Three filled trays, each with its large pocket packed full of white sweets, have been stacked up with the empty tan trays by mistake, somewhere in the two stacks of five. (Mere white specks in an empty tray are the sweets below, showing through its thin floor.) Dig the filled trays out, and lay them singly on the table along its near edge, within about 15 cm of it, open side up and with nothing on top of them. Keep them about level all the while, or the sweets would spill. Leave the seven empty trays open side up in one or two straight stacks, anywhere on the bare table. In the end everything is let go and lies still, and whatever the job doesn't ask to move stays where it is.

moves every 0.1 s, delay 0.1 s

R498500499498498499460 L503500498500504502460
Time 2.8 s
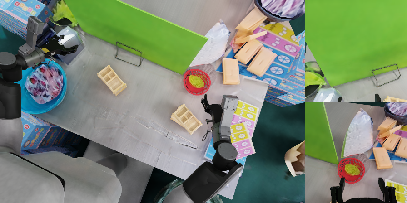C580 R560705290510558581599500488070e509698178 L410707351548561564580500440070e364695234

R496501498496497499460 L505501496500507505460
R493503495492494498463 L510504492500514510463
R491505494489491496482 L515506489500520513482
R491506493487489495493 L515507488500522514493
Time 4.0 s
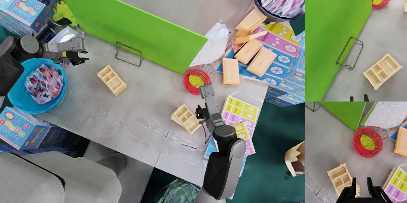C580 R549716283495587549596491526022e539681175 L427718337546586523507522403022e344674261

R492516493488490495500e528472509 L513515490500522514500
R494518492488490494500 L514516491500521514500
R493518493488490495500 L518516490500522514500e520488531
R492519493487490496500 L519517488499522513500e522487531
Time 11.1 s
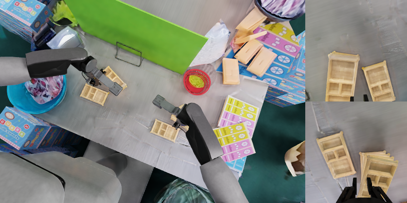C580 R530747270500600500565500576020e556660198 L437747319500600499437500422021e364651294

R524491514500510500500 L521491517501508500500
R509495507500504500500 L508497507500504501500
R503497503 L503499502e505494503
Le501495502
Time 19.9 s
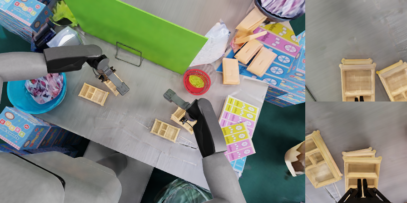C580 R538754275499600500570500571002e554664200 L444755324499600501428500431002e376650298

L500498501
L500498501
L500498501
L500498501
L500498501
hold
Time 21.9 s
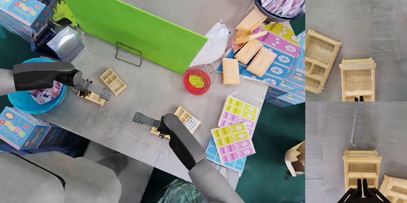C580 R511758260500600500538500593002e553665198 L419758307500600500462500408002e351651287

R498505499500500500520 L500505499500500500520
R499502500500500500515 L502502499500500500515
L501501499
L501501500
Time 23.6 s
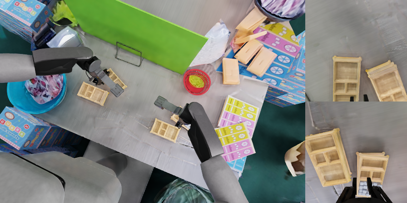C580 R533752271500600500559500581020e555661199 L440751320501600499430500429021e369649297

R512499509500504500500 L509501509501506501500
R503499504 L503500504
L498501501
hold
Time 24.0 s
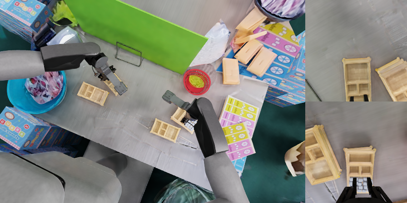C580 R538752274501600500564500577020e555661200 L444751324501600500424501435021e375649298

hold
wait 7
R500510499 L500510500500499500500
R500520499 L500520500500497501500
R500526497 L500526498
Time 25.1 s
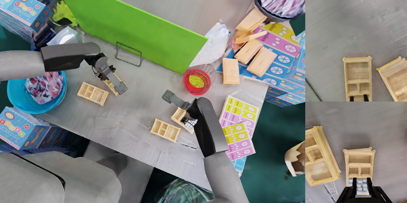C580 R538754275500600500563500577020e555662201 L444754325501600501425501434021e375650298

R499526497 L501526497
R499520498 L500520497
R500514498 L500514497
R501508499500500500480 L501507498499500500479
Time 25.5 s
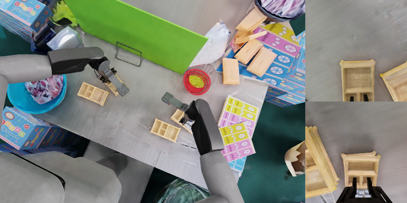C580 R538762275500600500563500577020e552666202 L444762324500600501426500433021e378654297

R501504499500500500480 L501503498499500500479
R500501499500500500489 L501501499500500500490
L501501498
L501501498
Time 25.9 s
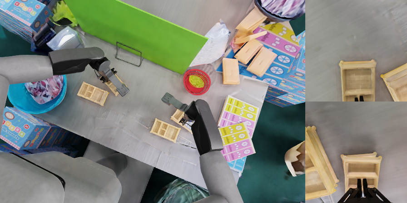C580 R538763275500600500563500577002e552666202 L444763325500600500426500433002e379654297

L501501498
R501490499 L501489498
R501478499 L501478498
R502471501 L501471500
R503471502 L502471501
R503483502 L502482501
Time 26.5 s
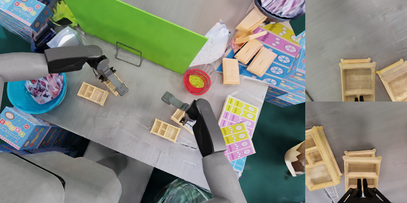C580 R537755274499600499563501577002e554663201 L443755324499600500426500433002e376651298

R503494501 L502493501
R502499499
hold
hold
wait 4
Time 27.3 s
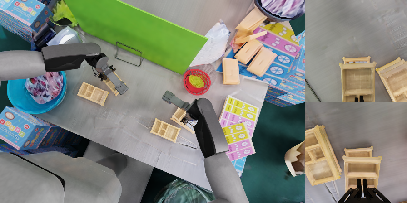C580 R538752274500600500563500577002e555661199 L444752324500600500426500433002e375649298

hold
R495500491500499500499 L495500496500497500499
R489500481500497500499 L491500493500495500499
R480501464500493500499 L482501487499491499499
R473501452500490500499 L476501483499488499499
R469502443499489500499 L469501480500486500499
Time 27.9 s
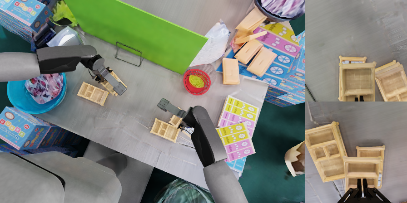C580 R533751265500600501558499582002e557659193 L439752321500600500433500425002e370649297

R469502441499490500499 L468500477500486500499
R469502441499490501499 L470501477499487500499
R468502441499489501499 L473501480499487500499
R474514452498491501499 L477502483500489500499
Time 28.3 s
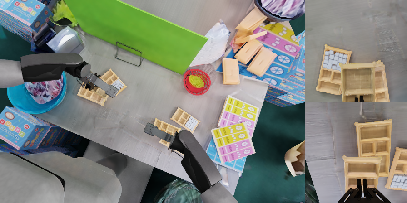C580 R521752243501600501545498589002e558654180 L427752312500600500450500413002e357649292

R479525461498493501499 L479503485500491500499
R488530479499496500499 L484506488500493500499
R492531489 L488508491500494500499
R497524498 L494508494
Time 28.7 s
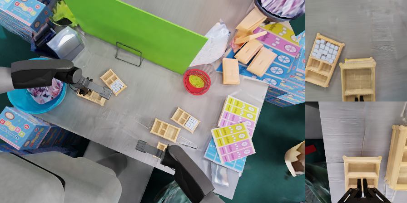C580 R515761231501600500538500593002e557655176 L420753307500600500461500408002e351649287

R498517498e494512498 L497507498
R498509499500500501520e496508497 L499505501500500500520
R497505498500501501520 L500504501500500500520
R498502499500500500515 L501502500500501500515
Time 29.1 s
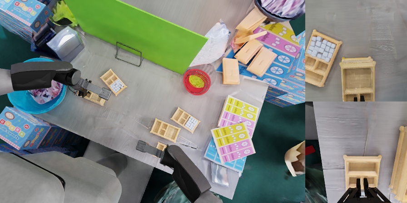C580 R514766231500600500538500593012e556659176 L418755306500600500463500407012e350650286

hold
hold
hold
hold
hold
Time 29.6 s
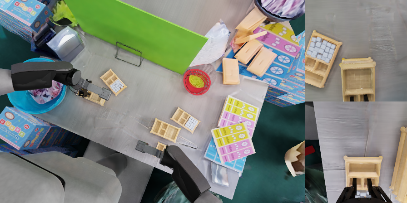C580 R514767231501600500538500593021e556659176 L419755306500600500462500407021e350650287

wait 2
R500489500 L500494500
R500477500 L500488500
R508465514501502500500 L507482506500503500500
R516459527501504500500 L514479512501507500500
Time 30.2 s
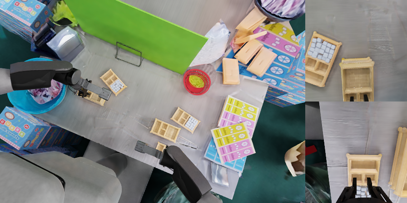C580 R514761230500600499538501592021e557657176 L419753306500600499461499408021e351649287

R526474547502505500500 L528486520501513499500
R532492558502506500500 L535496525501516499500
R534500563502508499500 L537501527501517500500
R533500563502508499500 L536502526500517500500
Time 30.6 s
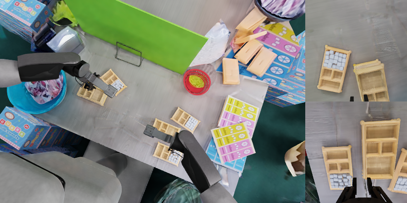C580 R524753247500600499545501589021e558656182 L430749314500600500444500417021e359647293

R530500560502507500500 L531502523500514500500
R530500557501507500500 L526502521501512500500
R522500543501505500500 L518501514501508500500
R514499531501503500500 L512501509501505500500
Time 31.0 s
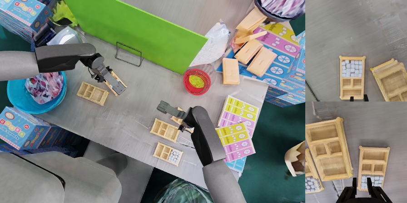C580 R535754269500600499554501584021e555662195 L442749322501600500429500430021e371648298

R506499514 L505501504
R502499506
hold
hold
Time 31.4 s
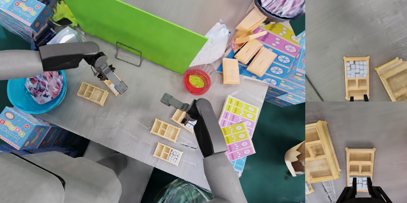C580 R538754274500600500556500583021e554663200 L444750324501600500426501432021e374648298

hold
R499508500 L500510500
R499516500 L501521500
R499522498 L500530498
R499524498 L500532498
R499521498 L499528498
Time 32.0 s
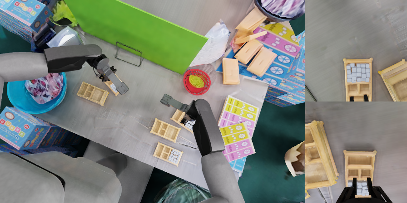C580 R538760275500600500555500583021e553665201 L444758325501600501426501432021e377652298

R498518498 L499524498
R499513499 L500517498
R499510498 L500513498
R499505499500501500479 L500507499499500500479
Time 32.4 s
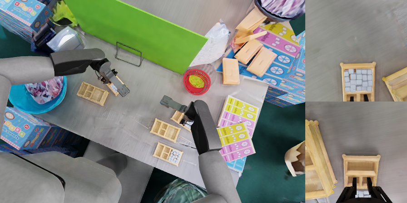C580 R538766274500600500555500583021e551668202 L444766324500600500426501432021e380656297

R499503499500501500479 L500503499499500500479
R499501500501500500490 L500501499500500500490
hold
hold
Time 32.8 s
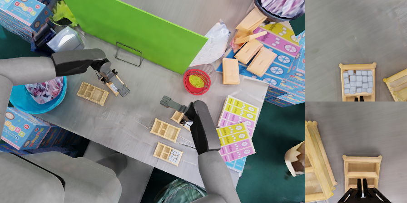C580 R538767274500600500556500583002e551668202 L444767324500600500426500432002e380657296

hold
R500493499 L500491499
R500486499 L500482499
R501473500 L500465502
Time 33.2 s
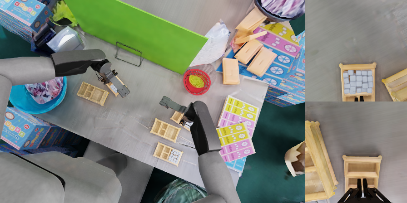C580 R537766274500600500555500583002e551667201 L444765323500600500426500433002e380655297

R502463502e512479499 L500454503
R503468504e511480500 L502459504
R505476503 L502470504
R502488501 L501485501
